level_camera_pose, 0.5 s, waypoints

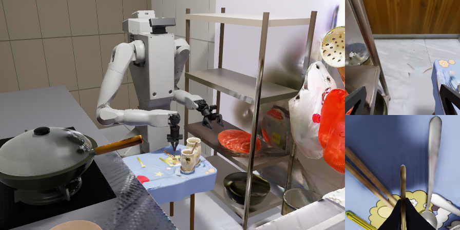R 14 895 1804, -1 100 0, 100 1 -1, 5. L 286 751 1841, 42 40 -82, -89 1 -45, 89. Camera 938, 0 34 94, 100 0 0
R504724701499600500600501499005 L572688710542540418411501455089

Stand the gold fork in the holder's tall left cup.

R514698696524597495587477457000 L571688711542540418411501455089
